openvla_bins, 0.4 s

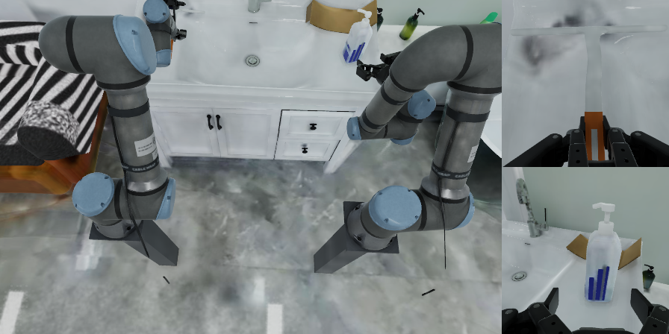R 417 -382 1265, -28 -67 69, 95 -27 12, 88. L -306 -497 1381, -7 -9 99, 99 8 7, 22. Camera 1120, 1 -40 -92

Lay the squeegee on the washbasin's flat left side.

128 128 128 128 128 128 255 114 138 158 129 127 128 0
